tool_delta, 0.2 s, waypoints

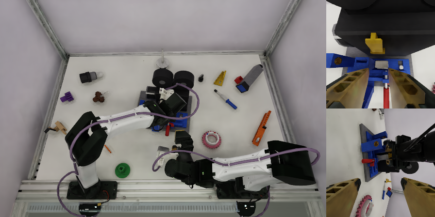R 37 836 330, -26 35 90, 15 -91 39, 79. L -8 859 484, 4 78 62, 99 5 -13, 39. Camera 966, -2 87 49, 100 2 0

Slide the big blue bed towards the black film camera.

R500500500500500500501 L500501485498500499499
